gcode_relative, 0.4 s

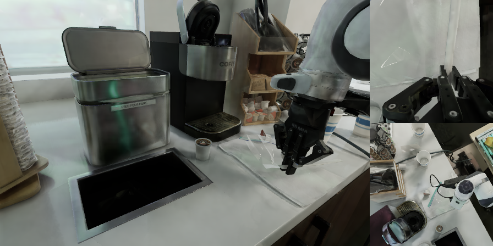R 422 73 50, 3 9 -100, -97 26 -1, 13. Camera 252 482 318, 75 -52 -41, -56 -83 4

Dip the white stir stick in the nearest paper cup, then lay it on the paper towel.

G91 G1 X0.1 Y1.0 Z-12.0 A-0.3 B-0.1 C0.2 S0.0
